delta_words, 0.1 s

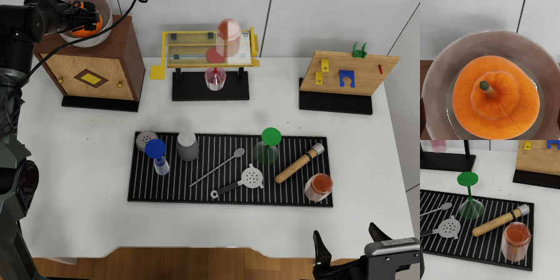R 252 726 117, -11 49 86, 99 0 13, 100. L -302 662 581, 5 70 71, 100 0 -7, 92. Camera 1001, 0 92 39, 100 0 0

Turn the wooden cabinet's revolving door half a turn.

L left 19 up 21 near 13 tipaway 4 ccw 6 tipleft 2 open 1
